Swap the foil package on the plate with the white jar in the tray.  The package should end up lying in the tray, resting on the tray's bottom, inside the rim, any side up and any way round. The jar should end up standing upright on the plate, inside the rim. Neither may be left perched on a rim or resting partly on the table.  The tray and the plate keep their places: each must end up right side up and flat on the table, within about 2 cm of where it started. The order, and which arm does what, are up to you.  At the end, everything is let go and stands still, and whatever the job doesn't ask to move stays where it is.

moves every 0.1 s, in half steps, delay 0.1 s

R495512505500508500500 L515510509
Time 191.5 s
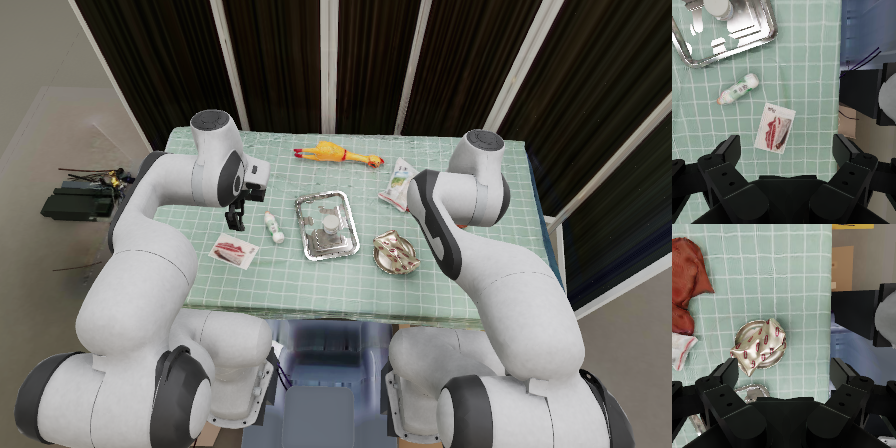C560 R566717374498600497489497401085e557629258 L442715382501600499491499400085e432629265

R490524510500514500500 L528522517
R481544519498524500500 L550538529
R474562524496532501500 L569554536498496500500
R472568524495532503500 L573558537
R474572524493534503500 L577564537496496499500
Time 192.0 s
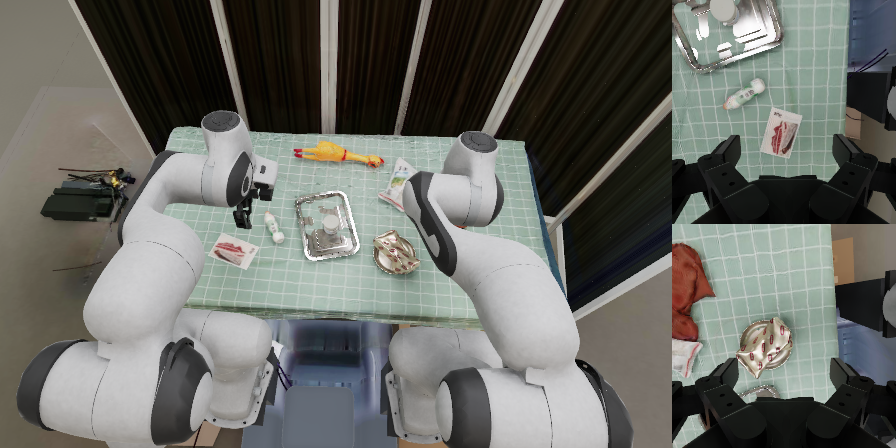C560 R563722377498600498477498403085e557627262 L448719386500600501491501400085e433627270

R476572524495536503500 L578564542496496499500
R473574526495540503500 L582564544496494497500
R481556519496530501500 L563546535496494497500
R479556517496530501500 L565546537496494497500
R478558521496532501500 L568546542498494498500
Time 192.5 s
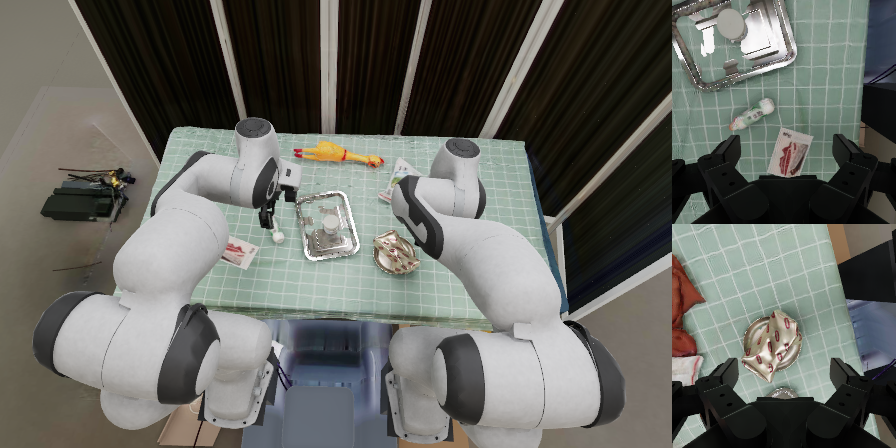C560 R560732381497600497458496409085e556624273 L459729392499600500492500400085e435623282

R476564524495536503500 L579554546498494498500
R481554517495526503500 L565544535496496497500
R481558517495528503500 L569548538496496497500
R481560519496532501500 L572550543496494497500
R476566522498536502500 L579556546496494497500
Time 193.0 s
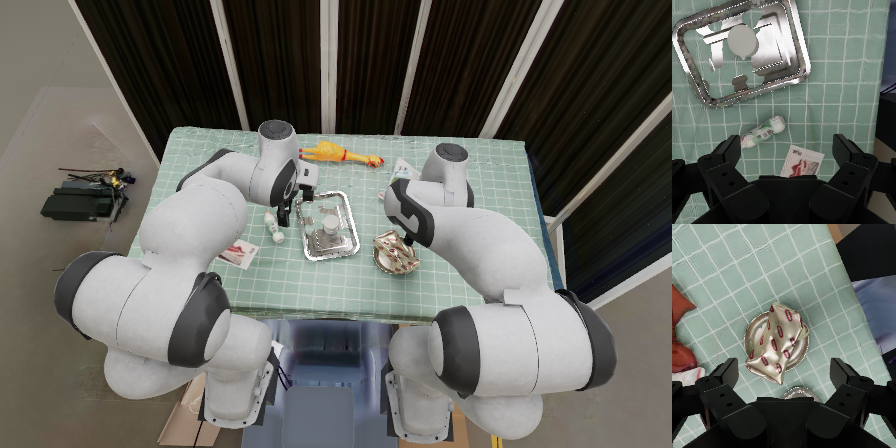C560 R556741385496600496443494418085e556622282 L469735398499600501493501400085e438621294

R481554517498528502500 L565546535496496497500
R481558515495528503500 L567552538496496497500
R483562515495532503500 L568554542496494497500
R481568519495536503500 L575560547
R483556515495528503500 L560548539
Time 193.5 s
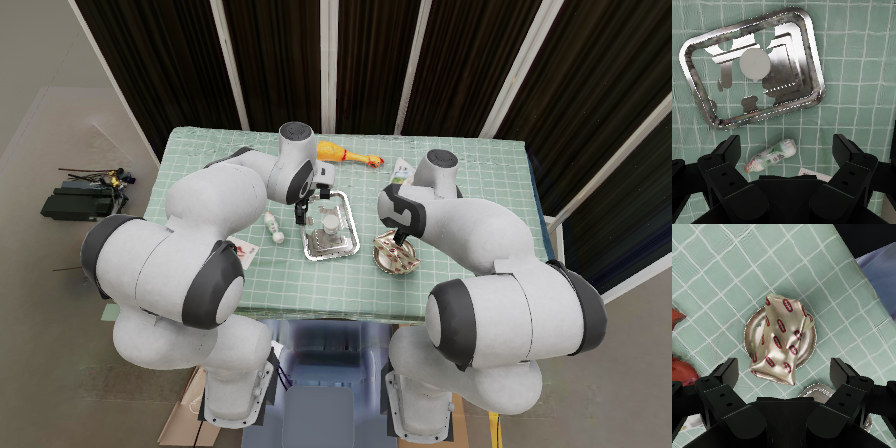C560 R553750388495600496429494430085e556621291 L480743403501600500495500400085e441622307

R484556513495526503500 L560556539
R485556516495528503500 L560562541500496502500
R485556518497528504500 L564568543
R487546514498522502500 L555558536
R488538512498518502500 L550556531
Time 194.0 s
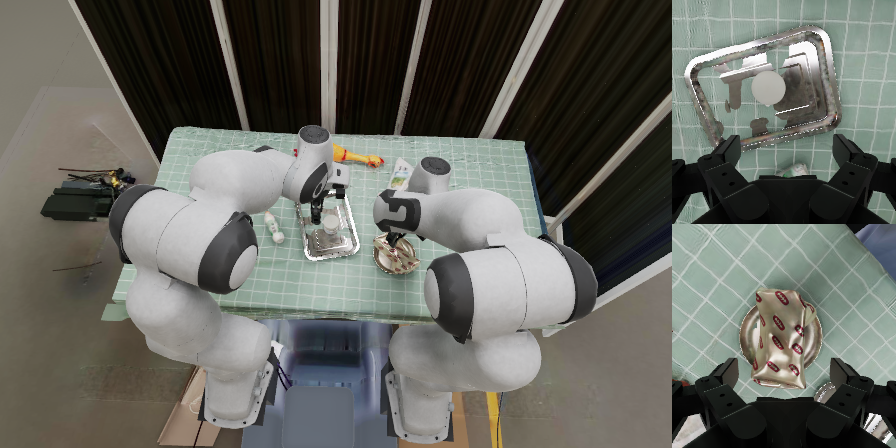C560 R552759389494600496419493441085e556621300 L489752409500600500496500400085e444624320

R490530510498516502500 L542552529
R492524509498514502500 L538548527
R495522507498510502500 L534544524
R495520507498508502500 L531538522
R495518507498508502500 L525530519
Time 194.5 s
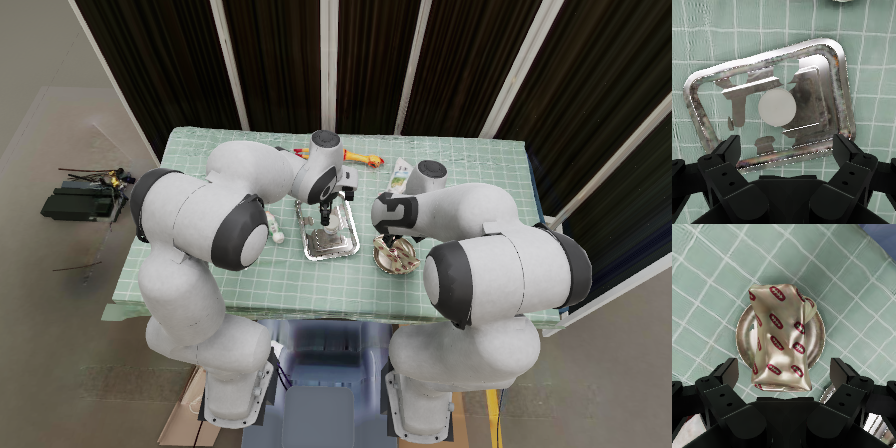C560 R551762390494600496416492446085e557622305 L494759412500600499496499400085e447627329

R495514505498506502500 L524526516500496500500
R495512505 L522524516
R495510503 L520526514
R495510503 L520526514
R495508503 L518526513
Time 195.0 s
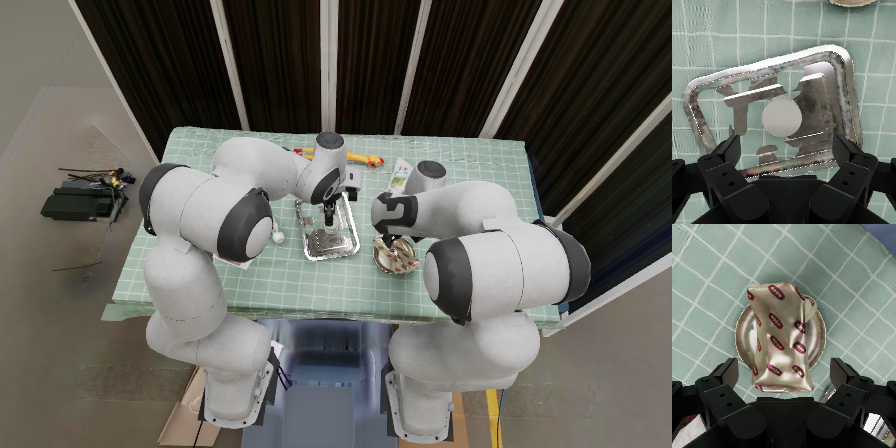C560 R551763390493600495415492448085e557622306 L497762413500600499497499400085e448629333

R497506504 L514520513
R498504502 L512516510
L510512510
L509510510
L509510510
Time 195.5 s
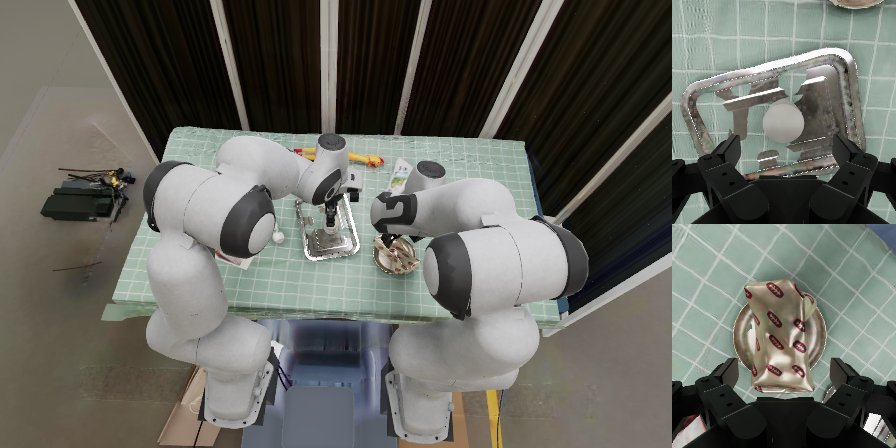C560 R550764391493600495414491449085e557622308 L498764414500600499497499400085e448630335

L509510508
L507510507
L505508505
L501504504
hold
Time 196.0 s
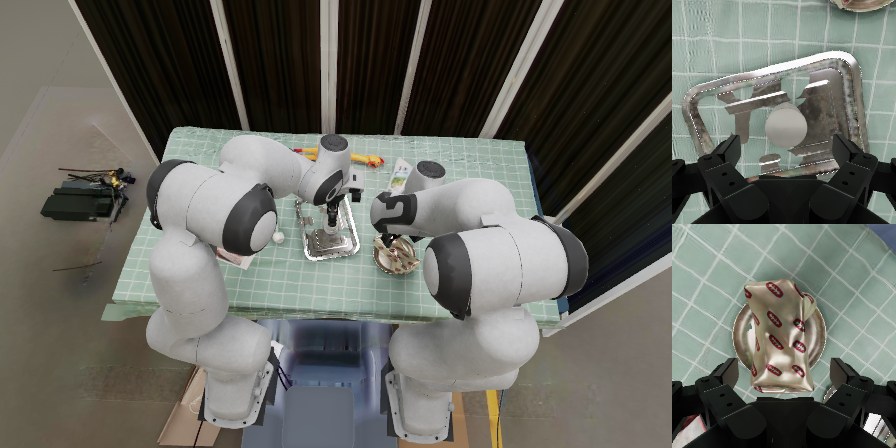C560 R550764391493600495414491449085e557622308 L499765414500600499498499400085e449630336

hold
L498496500
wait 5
L498498498
L498498498
L498498498
L498498498
hold
L498498498
L498498498
hold
R501518496 L496516497
R499536494 L493534495
R499558494 L493556495
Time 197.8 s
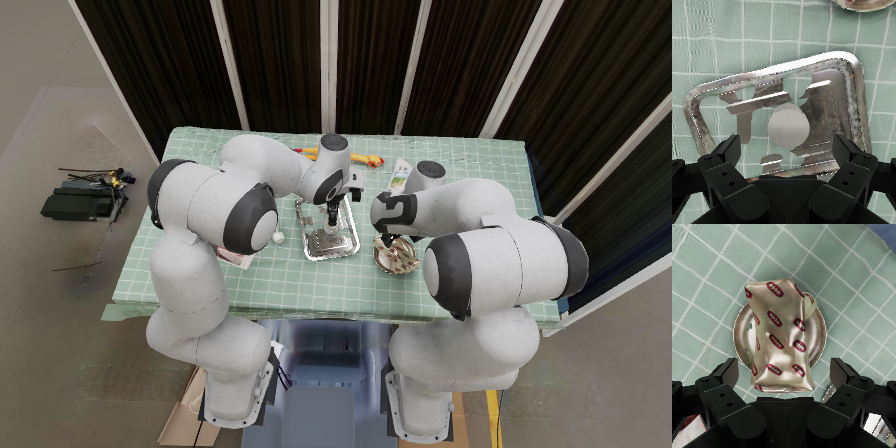C560 R550764391493600495414491449085e557623309 L499765415500600500498500400085e449631337

R497576495 L494576497
R496586497 L498588498
R496588501 L502590500
R495580503 L504580501
R495570505 L506570503
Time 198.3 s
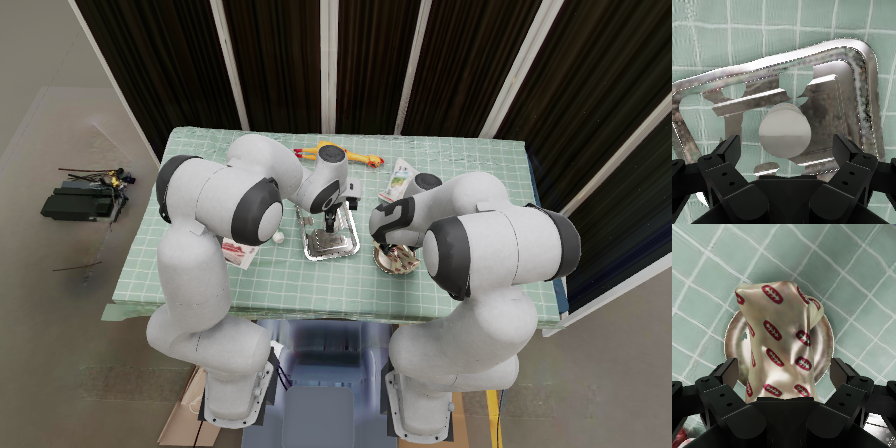C560 R550774389492600496414491450085e558624316 L497776414499600500497500400085e450634342

R497554508 L507554505
R498542510 L507542507
R498532512 L509530510
R500524514 L508524512
R500520514 L508518512
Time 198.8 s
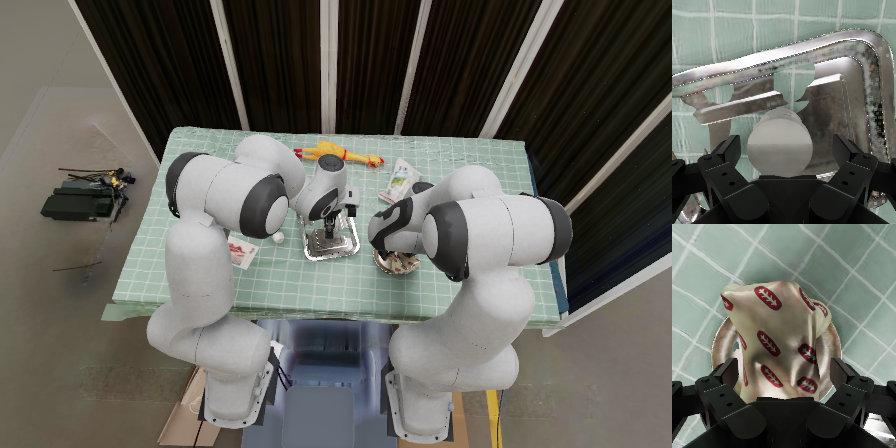C560 R550781388492600495414491450085e559627324 L497783413500600499497499400085e452637347

R500518514 L508516512
R500516512 L508516512
R500516512 L508516512
R500516512 L507516509
R500514510 L505512507
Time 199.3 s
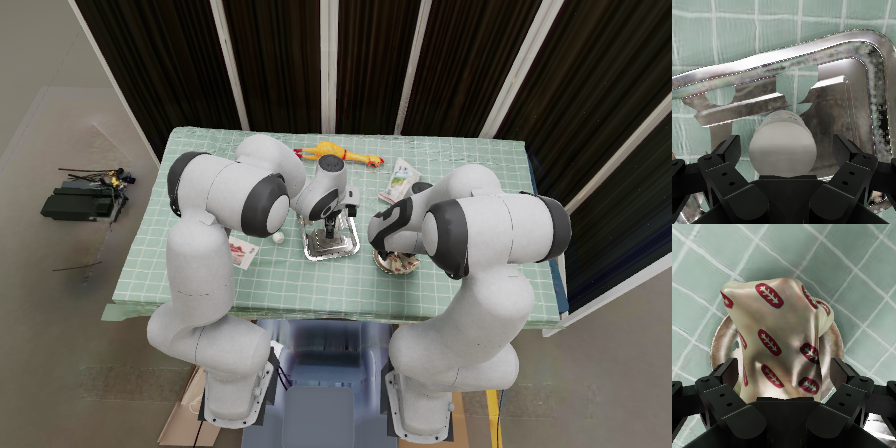C560 R550782389492600496415491448085e560628325 L497784414500600500498500400085e452638348

R499512508500500500460 L503508505500500500460
R499506504500500500460 L502502502500500500460
R500502502500500500460 L500498500500500500460
R500500498500500500460 L500496498500500500460
R499500496500500500460 L498496498500500500460
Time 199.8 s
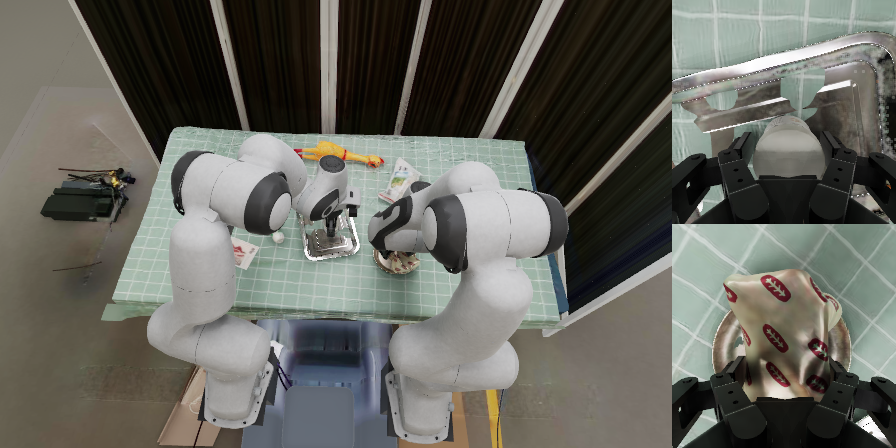C560 R550784391492600496415491448069e560629328 L498786415500600499498499400053e453639350

R499500496500500500460 L498496498500500500460
R499500496500500500460 L498496498500500500460
R499500496 L498496498500500500460
R499500496 L498496498500500500460
R499500496 L498496498
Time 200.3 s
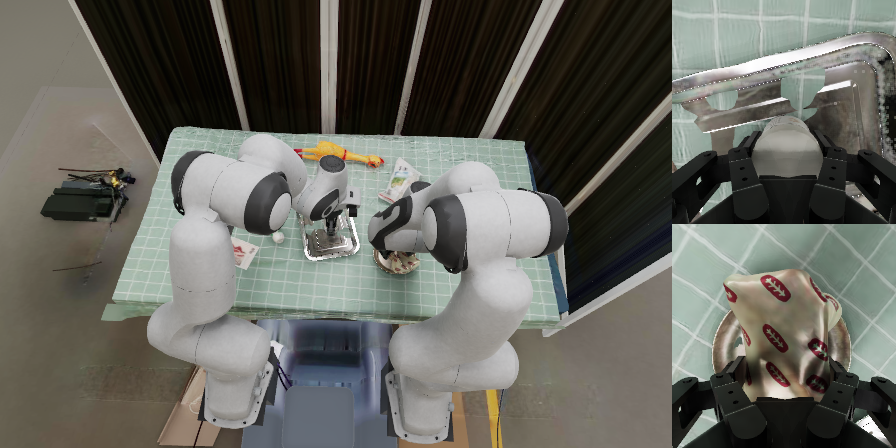C560 R550784390493600496415491448068e560629328 L498786415500600499498499400047e453639349

R499500496 L498496498
R499500496 L498496498
R499500496 L498496498
R499496496 L498490498
R501492496 L498486498
R501480496 L498472498
R501468496 L497462495
R501444496 L497440491
R501422496 L496424487
R501402496 L497408483
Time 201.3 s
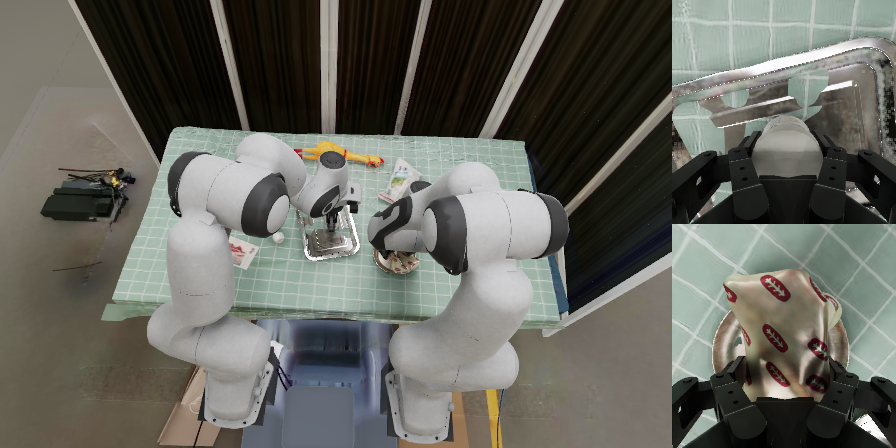C560 R550781390493600495415491448068e559628324 L498779416500600501498501400047e452636346

R501390496 L495402483
R499400494 L491414480
R499414492 L489430480
R500440490 L489460480
R498460489 L489482480494502499490
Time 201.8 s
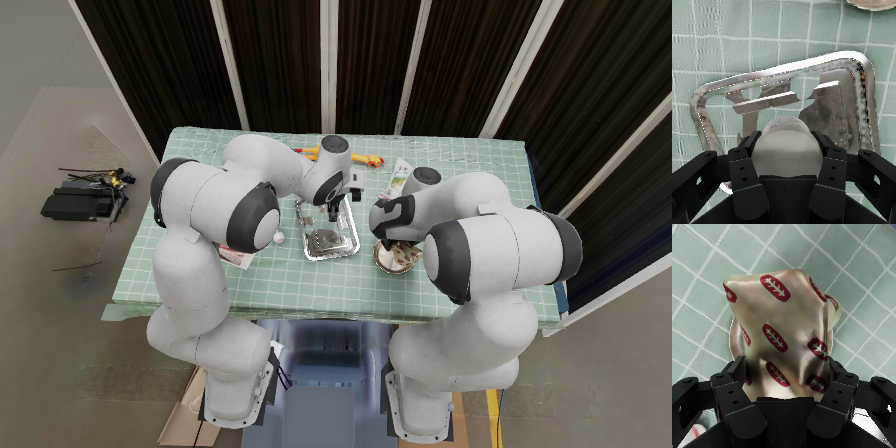C560 R550768391494600496415492448068e558624313 L499764417500600502499502400047e450631337

R498474489 L491496480494502499490
R498482489 L493502481494502499490
R497482491 L495502483494502499490
R497482493 L496500485494502499490
R497480495 L496498487
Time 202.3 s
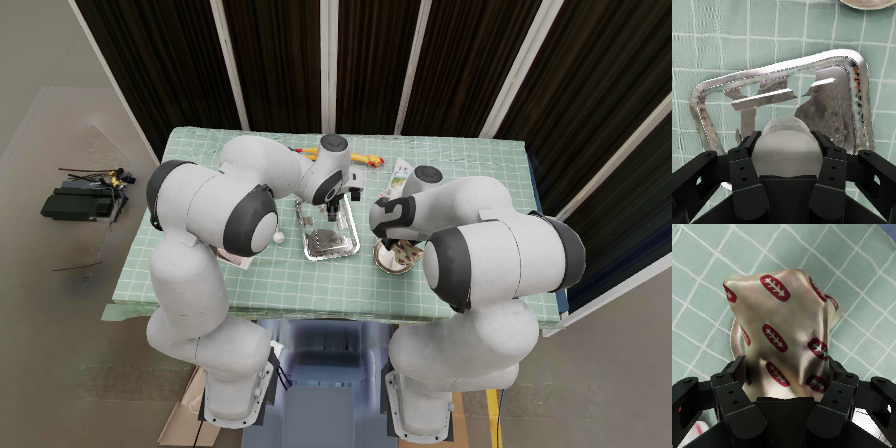C560 R550767390493600495414492449068e557623310 L498764415500600501499501400047e449630336

R500484498 L497496491
R502490498 L499496496
R504496499
R504502499
R504504499
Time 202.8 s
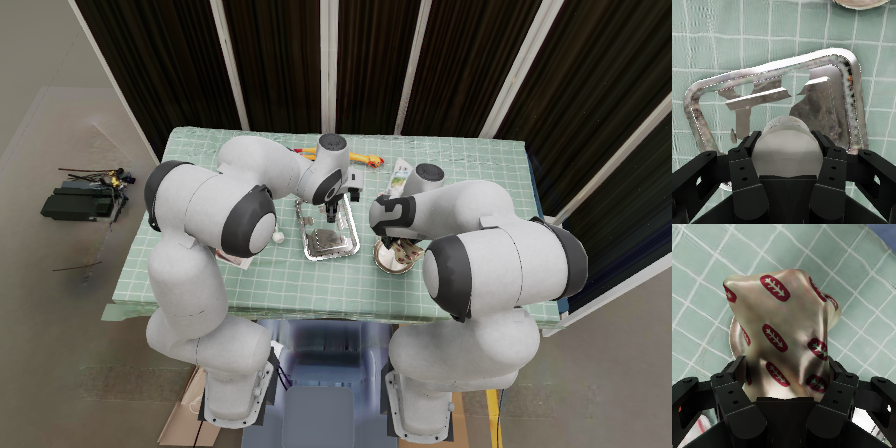C560 R549764390493600496415492448068e557622307 L498764414500600500498500400047e449630335

R502504500
R502504502
R499504504
R499504504
R499504504
R499504504
R499504504
R499502504
R499502504
R499502504
R499502504
R499500504
R499500506
R499500506
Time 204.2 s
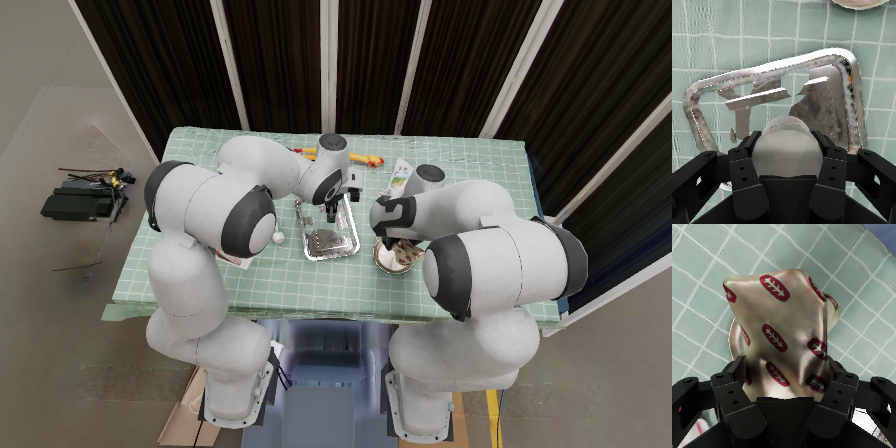C560 R550765389492600495415491448068e557622308 L498764414500600500498500400047e449629335

R499500504
hold
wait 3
R480498509500502500490 L477500502
R460498518500504500490 L455498502
R436498532498506500490 L427496502
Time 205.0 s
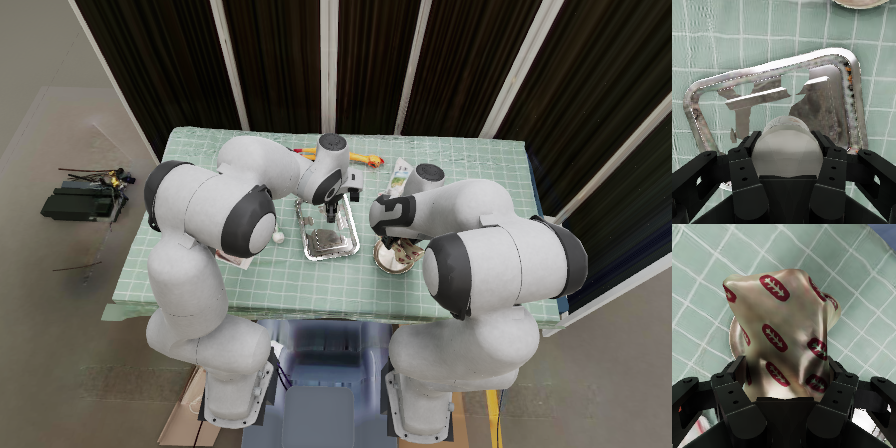C560 R548765391492600496415491448068e557623309 L496764414500600499499499400047e448629335

R418498539498510500490 L407492500
R407498543498510500490 L397486499
R405498543498510500490 L395482496
R409500543496510497490 L397482497
R413500544496510497490 L399482495
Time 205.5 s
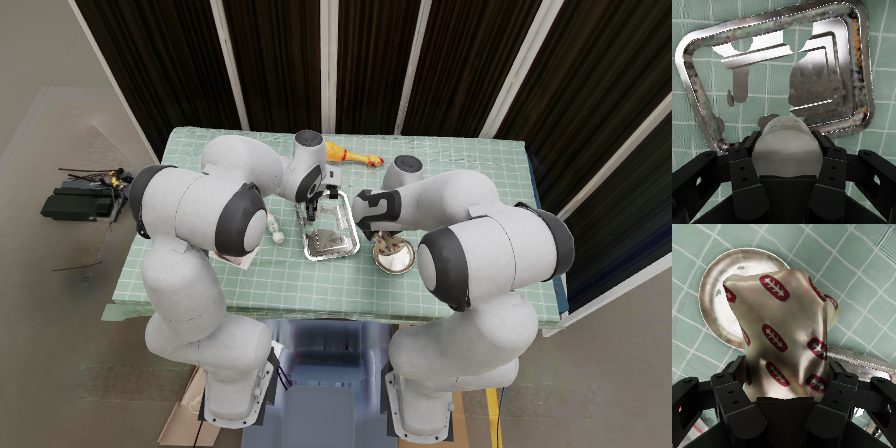C560 R532764398491600497413491452068e555624314 L479764415499600498499498400047e444628332

R433500533496510497490 L422484495
R433500533494510497490 L424486495
R431500535495510495490 L421486497
R422498539495510495490 L411486497
R434498531495508495490 L423488497
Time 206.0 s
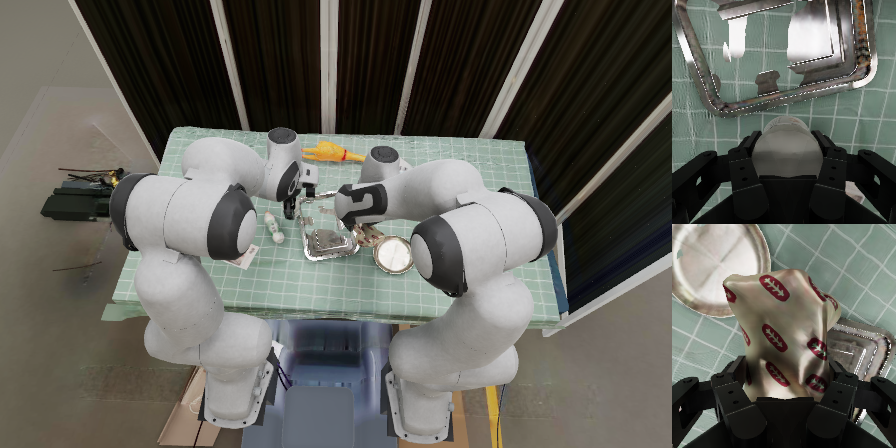C560 R518763406490599498410490457068e553627322 L463762415499600497499497400047e440626328

R431500533495508495490 L425488497
R431500535497508495490 L429488498
R422500539497510495490 L427488498504502499490
R435502534497508495490 L440490498
R438520532495510495490 L448490497
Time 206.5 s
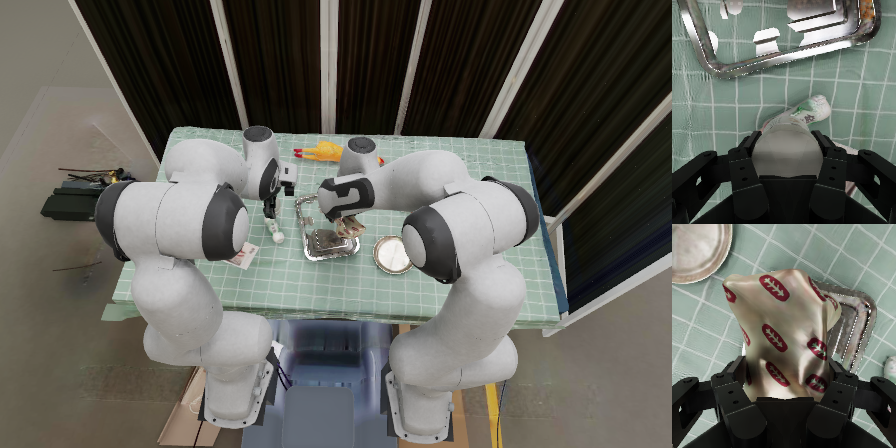C560 R505763411489599498409489461068e551630328 L450761415499600498499498400047e438625326

R440538532495510493490 L458492497
R448546530495510493490 L466492498
R463566524497510493490 L478492498
R478582521499510494490 L486494498
R491572517501508494490 L494494497
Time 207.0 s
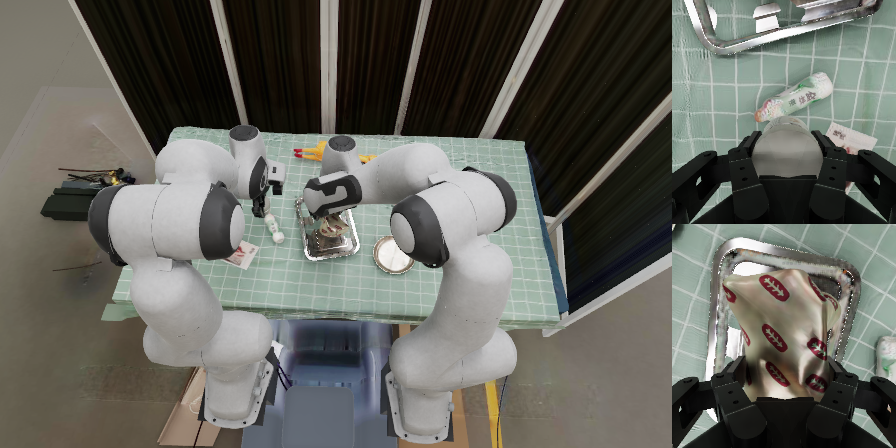C560 R494769415489599497407489466068e547635337 L443761416500600498499498400047e436625325

R498568514501506494490 L497494495
R500560512501504494490 L497494495
R502546513503502494490 L497494495
R502536511 L496494497
R502524511 L498496500
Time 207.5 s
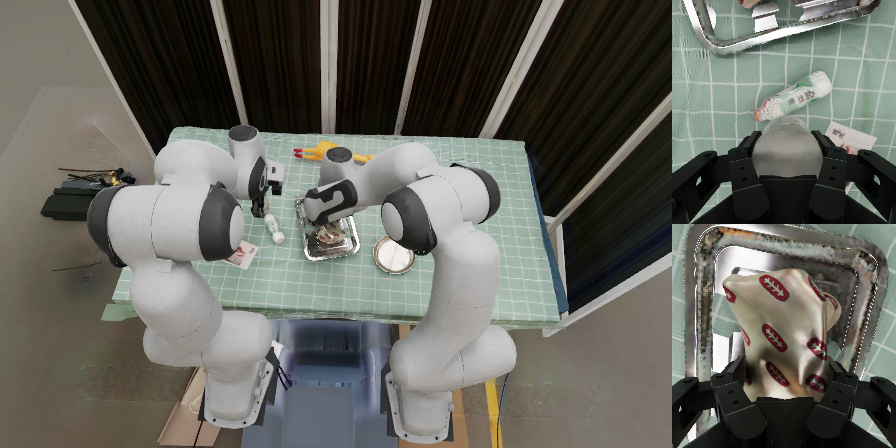C560 R494783416489599496406489468068e545642345 L443760415500600498499498400047e436624325

R501514508
R501506508503502494490
R501506508
R503506507
R503506507
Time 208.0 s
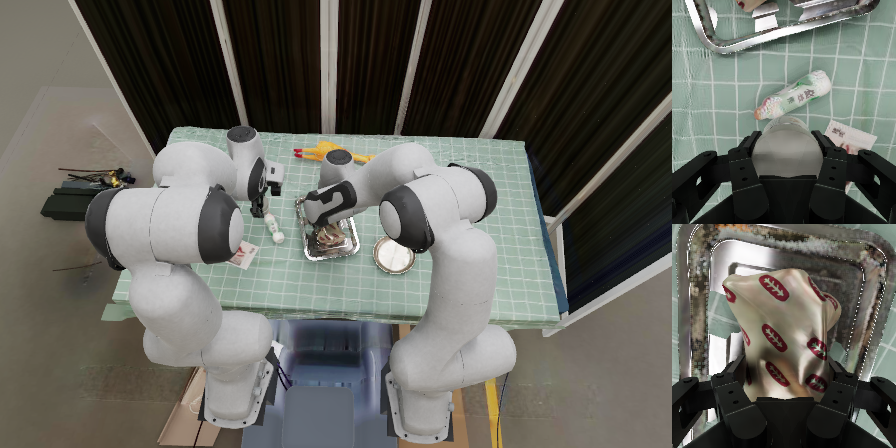C560 R493784416489599496406489469068e544643347 L443760415500600499498499400047e436624324

R503506507503500494517
R503506507503500494517
R503506505503500496517
R502504502500500498510
hold
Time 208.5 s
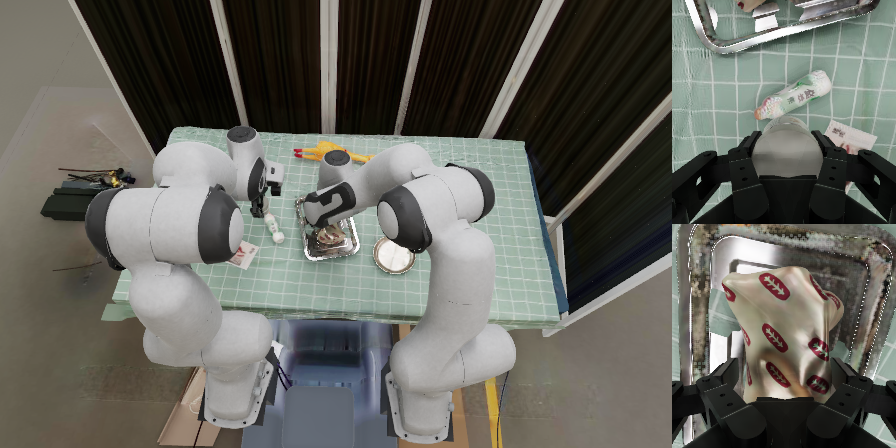C560 R494785417491600497405491469085e543644347 L443760415500600499498499400047e436624324

Re491498494
R500496500e491496492
R498496498
R497494495
R499494496
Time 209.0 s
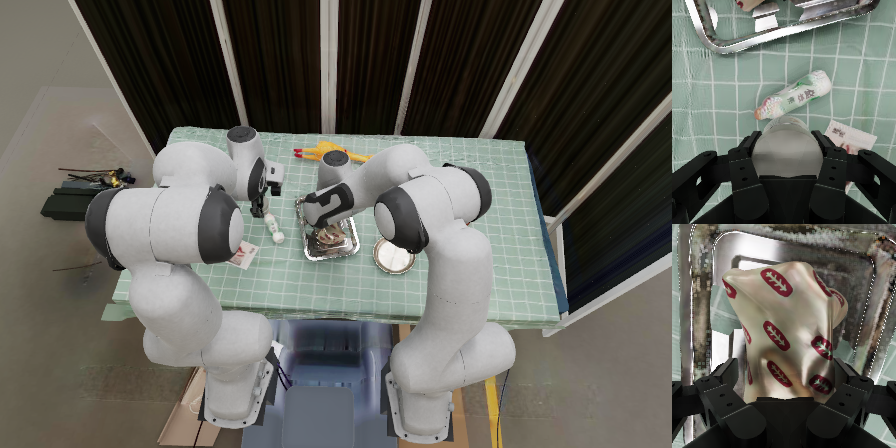C560 R494785418492600498405492469085e542644347 L443760415500600499498499400047e436624324

R503494496
R505484497
R507472497
R507442497
R509422495
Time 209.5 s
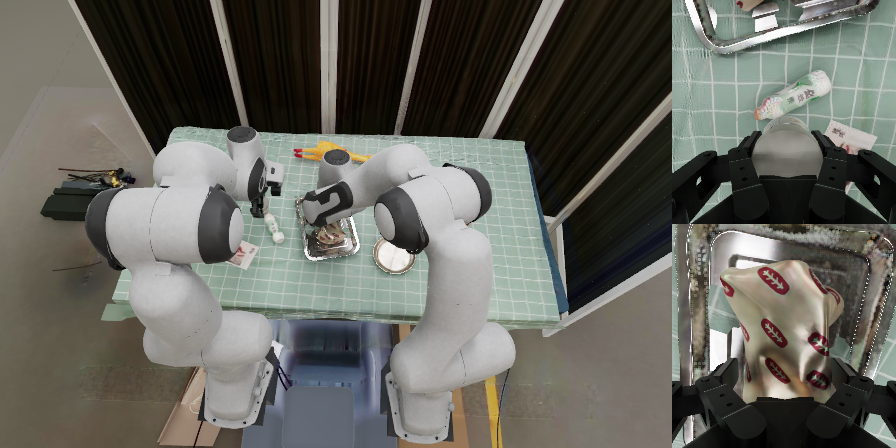C560 R493783418491600497405491469085e543643345 L443760415500600499498499400047e436624324

R509426493
R512428492
R512438488
R511446486
R511454484
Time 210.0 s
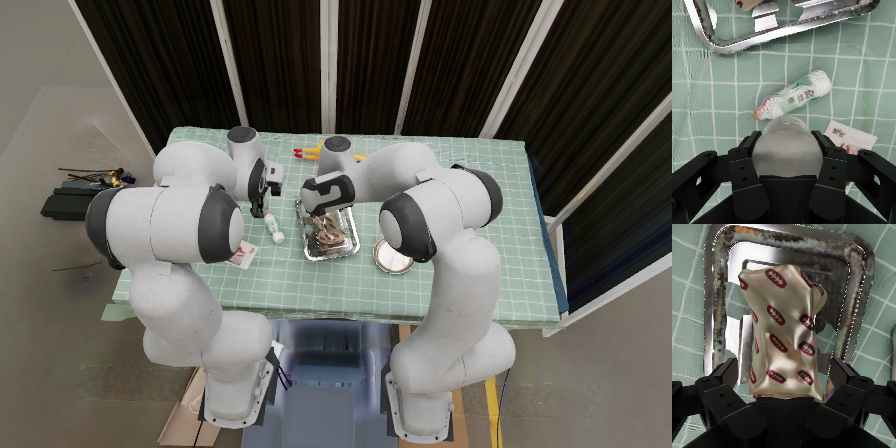C560 R494772420491600498405491469085e544638340 L443760415500600499498499400047e436624324

R511462484
R511472484
R511478484
R511480484
R511480484
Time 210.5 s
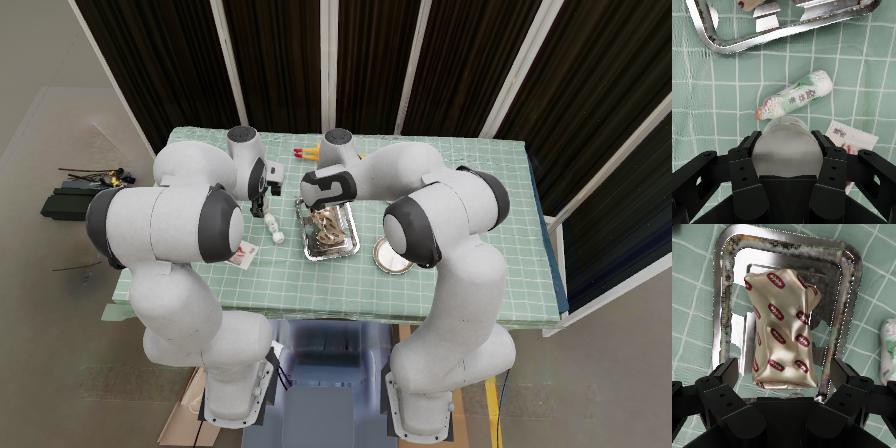C560 R494766420491600498405491469085e545635337 L443760415500600499498499400047e436624324

R511478484
R511476484
R511482484
R511488486
R511492484
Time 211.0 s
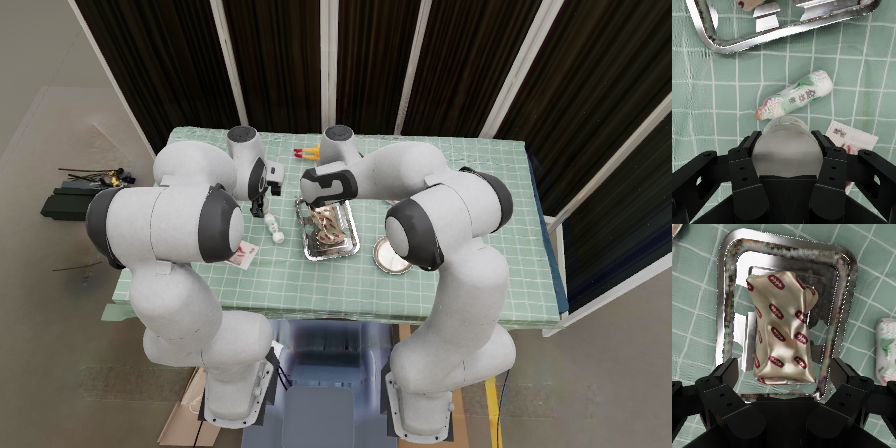C560 R494763420491600498405491469085e545634335 L443760415500600499498499400047e436624324

R511496484
R509498483
R509498483
R508496487
R508496491
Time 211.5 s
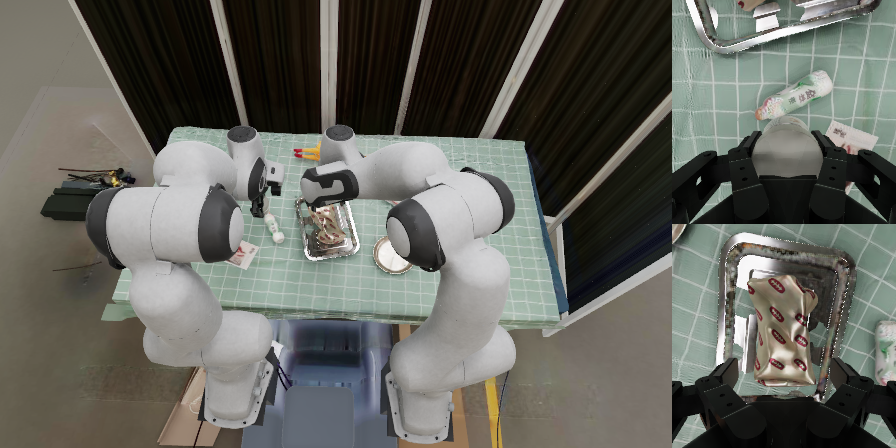C560 R495763418491600497405491469085e546634335 L443760415500600499498499400047e436624324

R505496495
hold
hold
hold
hold
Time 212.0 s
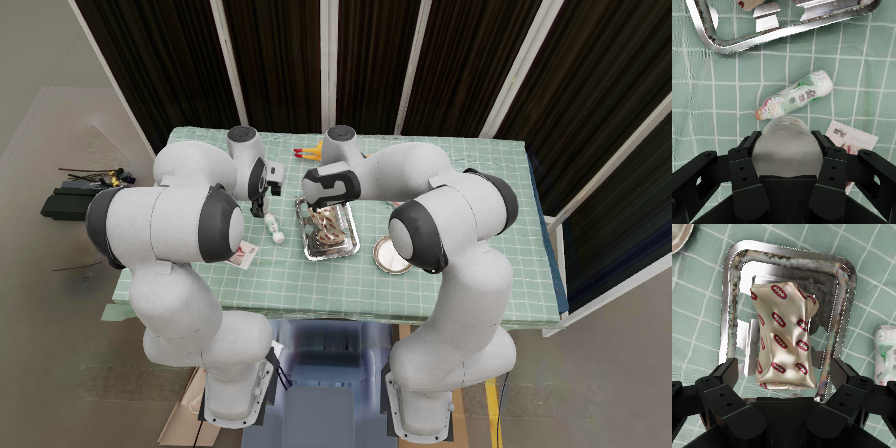C560 R496762418491600497406491469085e547633333 L443760415500600499498499400047e436624324

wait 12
R517498495
R534496490
R561490478500500498500 L513500494
R585484468 L530500491
R587478464 L537500488
R590474459505500497500 L556500483
R593472455 L571500478
